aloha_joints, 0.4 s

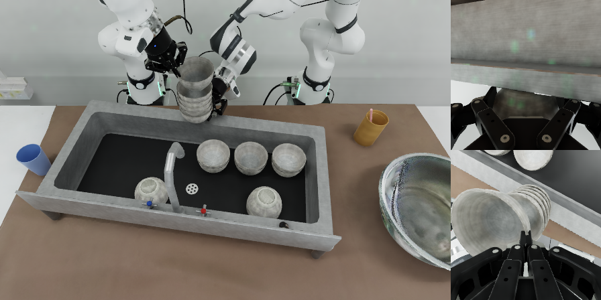R joints 45 -22 -21 -116 12 93 9, 371 -171 344, -18 29 -94, 25 -91 -33, 3. L joints -29 13 -46 -140 135 112 27, 348 -127 135, 87 -48 -10, 48 88 -1, 86. Camera 1046 -44 895, -58 2 -81, 1 100 2
[-0.501, 0.220, -0.794, -2.450, 2.353, 1.954, 0.472, 0.98, 0.793, -0.378, -0.373, -2.022, 0.214, 1.629, 0.165, 0.03]

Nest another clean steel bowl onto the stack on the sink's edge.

[-0.501, 0.220, -0.794, -2.450, 2.353, 1.954, 0.472, 0.93, 0.776, -0.451, -0.341, -2.094, 0.176, 1.655, 0.214, 0.00]
